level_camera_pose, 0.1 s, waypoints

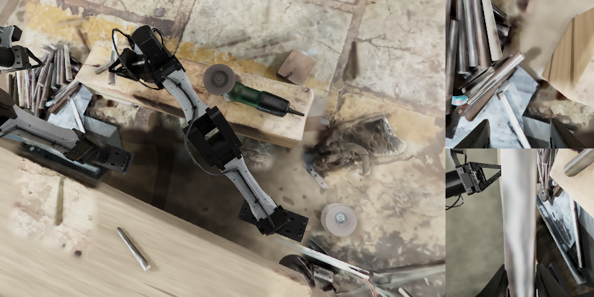R -412 736 335, -97 26 -1, 26 96 -3, 21. L -724 768 385, 8 97 22, 100 -9 4, 44. Camera 872, -10 99 12, 99 10 0
R397684334403526499526596497021 L319692346508597522600491504044

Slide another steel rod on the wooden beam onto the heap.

R397684334403526500526596497000 L338683344517595524598481505044
